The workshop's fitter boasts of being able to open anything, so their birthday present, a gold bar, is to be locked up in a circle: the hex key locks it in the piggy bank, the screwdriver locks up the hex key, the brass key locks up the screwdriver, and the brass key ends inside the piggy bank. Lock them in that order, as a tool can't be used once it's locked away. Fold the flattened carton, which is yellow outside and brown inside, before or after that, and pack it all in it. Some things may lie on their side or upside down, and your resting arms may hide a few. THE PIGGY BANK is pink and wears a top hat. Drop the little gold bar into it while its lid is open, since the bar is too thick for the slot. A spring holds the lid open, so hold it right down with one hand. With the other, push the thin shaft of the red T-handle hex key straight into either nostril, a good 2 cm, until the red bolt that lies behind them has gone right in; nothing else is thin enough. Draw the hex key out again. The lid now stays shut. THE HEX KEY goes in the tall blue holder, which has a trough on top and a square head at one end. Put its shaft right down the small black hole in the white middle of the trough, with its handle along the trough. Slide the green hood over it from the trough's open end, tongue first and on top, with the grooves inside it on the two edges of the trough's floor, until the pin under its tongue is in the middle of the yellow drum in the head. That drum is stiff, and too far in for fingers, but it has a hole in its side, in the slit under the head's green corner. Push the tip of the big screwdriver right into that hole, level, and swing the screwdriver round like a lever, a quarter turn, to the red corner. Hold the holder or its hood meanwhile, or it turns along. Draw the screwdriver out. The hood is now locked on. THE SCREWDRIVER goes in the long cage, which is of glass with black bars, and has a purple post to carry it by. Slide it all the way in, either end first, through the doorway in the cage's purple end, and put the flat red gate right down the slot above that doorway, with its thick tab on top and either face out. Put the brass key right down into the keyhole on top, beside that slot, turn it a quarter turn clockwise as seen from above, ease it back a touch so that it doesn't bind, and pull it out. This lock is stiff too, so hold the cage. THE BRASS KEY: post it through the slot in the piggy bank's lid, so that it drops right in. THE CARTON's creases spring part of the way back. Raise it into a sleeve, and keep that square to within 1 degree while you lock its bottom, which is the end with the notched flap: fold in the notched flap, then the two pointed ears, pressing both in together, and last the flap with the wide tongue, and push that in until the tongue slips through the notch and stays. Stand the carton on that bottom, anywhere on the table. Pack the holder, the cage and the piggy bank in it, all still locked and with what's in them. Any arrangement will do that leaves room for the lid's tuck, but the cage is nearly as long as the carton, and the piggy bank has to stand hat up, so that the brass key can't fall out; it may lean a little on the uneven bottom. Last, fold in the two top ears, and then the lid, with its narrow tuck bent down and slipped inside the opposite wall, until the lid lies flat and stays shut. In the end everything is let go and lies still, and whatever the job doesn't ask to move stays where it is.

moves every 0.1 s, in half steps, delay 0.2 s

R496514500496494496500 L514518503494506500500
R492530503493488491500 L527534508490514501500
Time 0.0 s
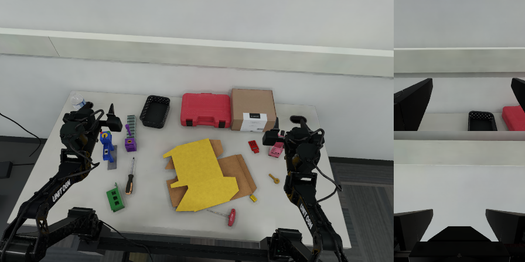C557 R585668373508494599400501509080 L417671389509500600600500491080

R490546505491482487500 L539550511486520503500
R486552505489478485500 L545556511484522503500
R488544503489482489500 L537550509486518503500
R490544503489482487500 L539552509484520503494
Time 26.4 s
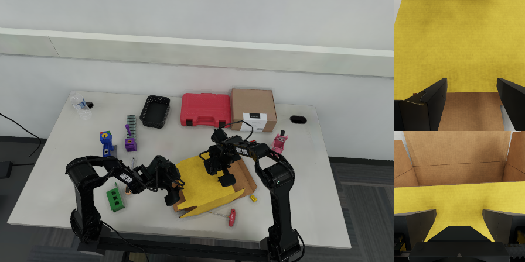C557 R527753358478597496530503405070 L489751344565573521534497406050

R503512492
R504510494
R503512492
R504512494
R504510494
R504510494
R504512494
R503512492
R503512492
R504510494
R504510494
R503512492
R505512490
R505512488
R505510490
R505512490
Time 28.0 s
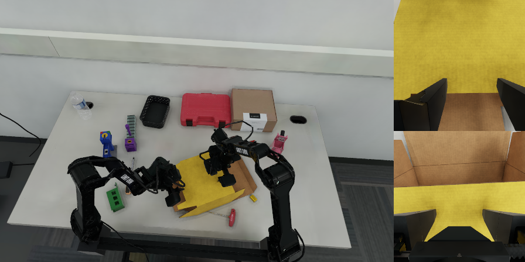C557 R527753358478597496530503405070 L489751344564573522534498406050

R506512494
R503510492
R504510494
R503512492
R504510494
R503510492
R503510492
R503512492
R504512494
R503512492
R504510494
R504510494
R504510494
R504510494
R503512492
R503512492 L500506500
R504512494 L502514496
R503510492 L500524494
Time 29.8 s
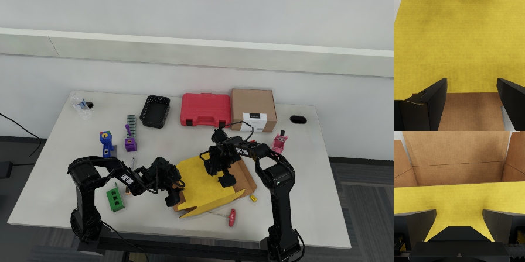C557 R527753358478597496530503405070 L489752344564574521534498406050

R504510494 L502526496
R503512492 L504528500
R504510494 L506526502
R504510494 L508522501
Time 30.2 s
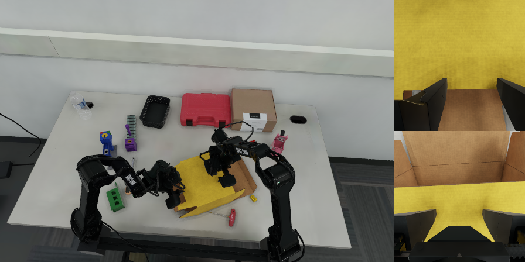C557 R527753358478597496530503405070 L489757343564574521534498406050

R503510492 L510522503
R504512494 L514520505
R503512492 L519516507
R504510494 L512508503
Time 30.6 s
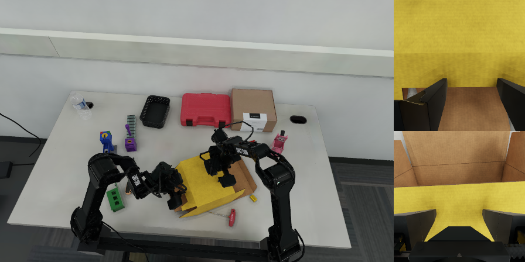C557 R527753358478597496530503405070 L491761344564573522534498406050

R506512494 L506500504
R503510492 L492490503
R501510492 L476486506
R504512494 L455494518500498502481
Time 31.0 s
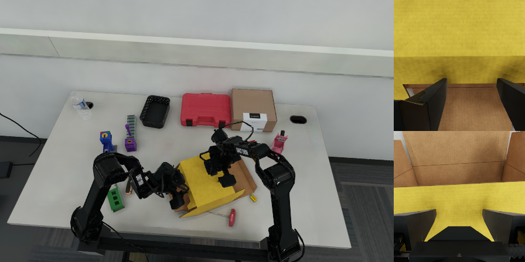C557 R527753358478597496530503405070 L492762344564574521534497406050

R504510494 L442502531500498502481
R503510492 L439510539502500500468
R504510494 L443514543502502500478
R504512494 L453514540500502500487
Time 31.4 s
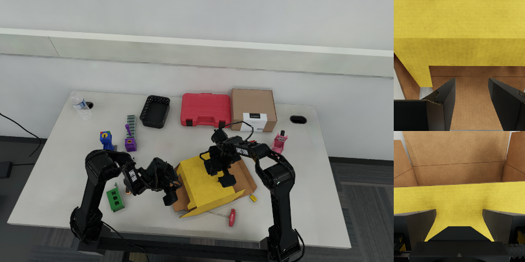C557 R527753358478597496530503405070 L482762350564574522536497407023

R504512494 L460516547500500500488
R505512492 L464518553500500500489
R503512492 L468516549
R504512494 L478524550
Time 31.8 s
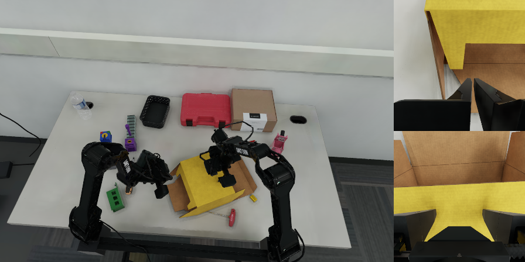C557 R527753358478597496530503405070 L474765359564573522535497407000

R504510494 L486532553
R504510494 L497540542
R503510492 L506546522
R503512492 L514540499
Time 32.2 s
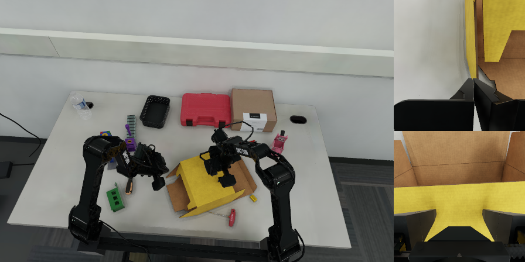C557 R527753358478597496530503405070 L471772369564574522535497406000

R504510494 L515530489
R504512494 L518516473
R504510494 L519508464
R503510492 L525502462
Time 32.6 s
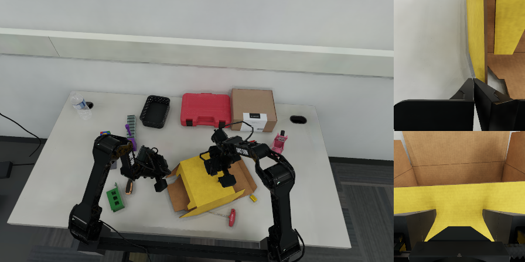C557 R527753358478597496530503405070 L474778365564573522535497406000

R504512494 L529500466
R503512492 L534500473
R504510494 L540498475
R504512494 L534496477
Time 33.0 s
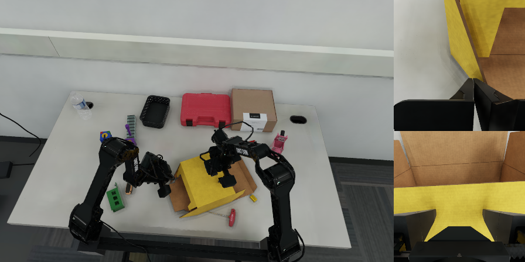C557 R527754357478597495530502405071 L478778360563574523536498407000

R504512496 L525494482
R502510496 L501486482
R504512494 L482478479
R504512494 L475474464
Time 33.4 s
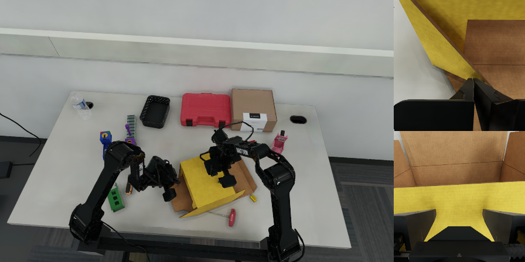C557 R527754357478597495530502405071 L483777356564574522535498406000

R504512494 L480474449
R504510494 L497474438
R504512494 L509478433
R504510494 L514484443
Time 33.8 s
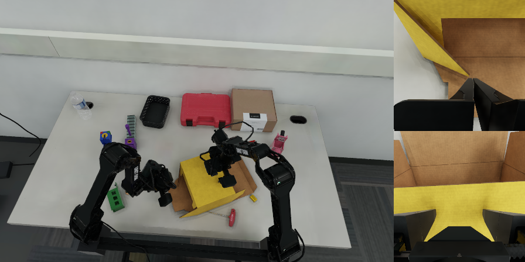C557 R527754357478597495530502405071 L479771347564574522535498406000

R502512494 L516486443
R504512494 L521482438
R504512494 L519484438498500498500
R504512494 L519488440
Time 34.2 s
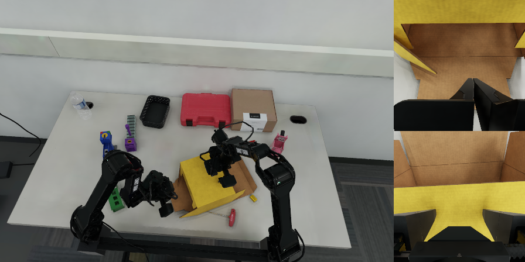C557 R527754357478597495530502405071 L482768335564574522534498406000

R504512494 L523488434
R504512494 L521490440
R504510494 L524500442
R504512494 L527508440
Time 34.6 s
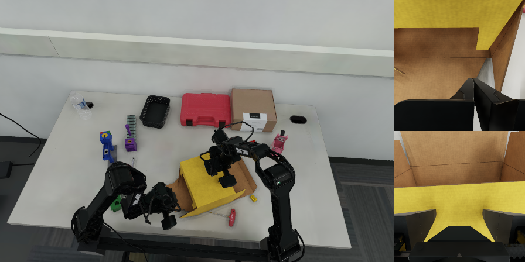C557 R527754357478597495530502405071 L486766323564574522535498406000

R504512494 L524508452
R504512494 L523522466
R504512494 L524538472
R504512494 L519542486
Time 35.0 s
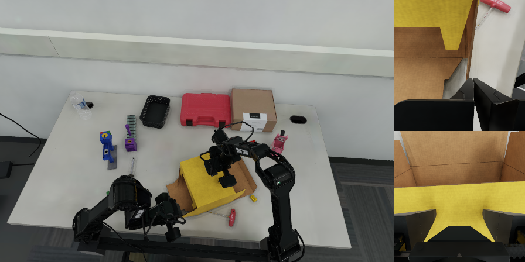C557 R527754357478597495530502405071 L491770313563574523534499406000

R504510494 L510544503
R504512494 L502532522
R504512496 L496522528
R502510494 L495508539
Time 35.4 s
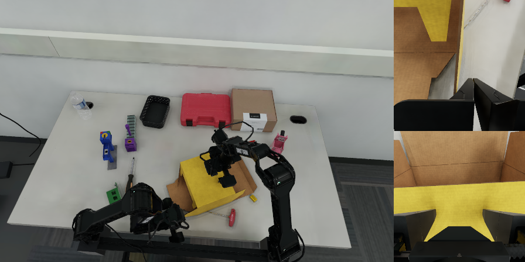C557 R527754357478597495530502405071 L493777313563574523535499406000

R504512494 L495502541
R502510494 L503498544
R502510494 L510498545
R504512494 L513498539
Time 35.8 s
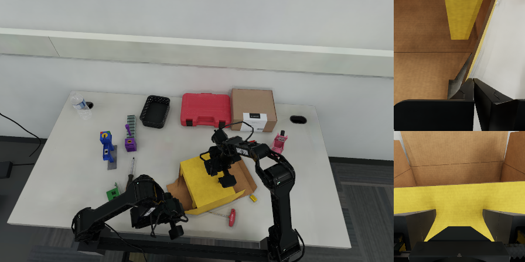C557 R527754357478597495530502405071 L492778321564574522535498406000

R504510496 L517498537
R504512494 L506490524
R504512494 L491484513
R504512494 L472480502
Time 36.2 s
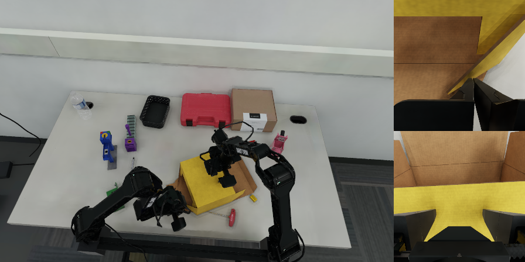C557 R527754357478597495530502405071 L494777328564574522535498406000

R504512494 L461480495
R504510494 L462488501500500500516
R504512494 L473494508500500500516
R504512494 L481502520502500500528
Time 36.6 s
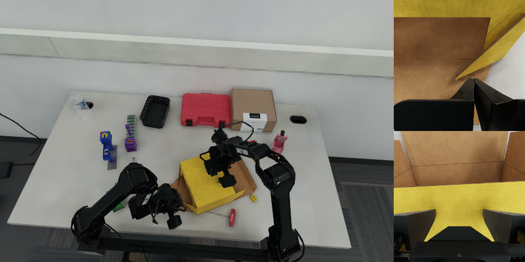C557 R527754357478597495530502405071 L487774328563574522535498407003

R504512494 L486506523502502500517
R504510494 L486510525500502500525
R504512494 L488510525500500500517
R504512494 L493506515500500500509
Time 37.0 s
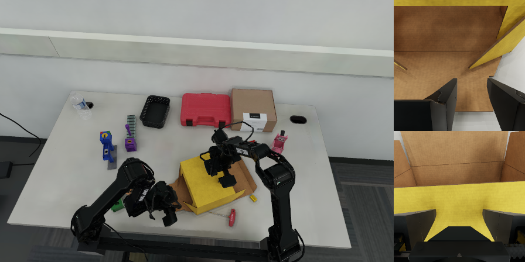C557 R527754357478597495530502405071 L484775332564574522535498406036

R504512494 L497504512500500500517
R504512494 L495504514500500500516
R504512494 L493504517500500500510
R504510494 L495504510
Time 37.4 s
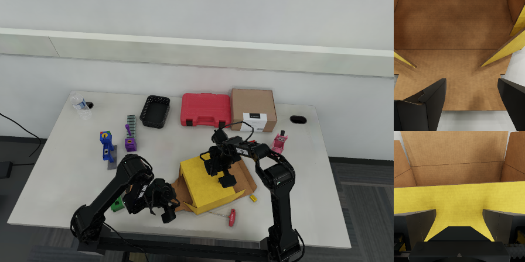C557 R527754357478597495530502405071 L483776335564574522536498407061

R503512492 L497504508500500500516
R504512494 L501502508500502500516
R504512494 L499504510500500500509
R503512492 L499504512
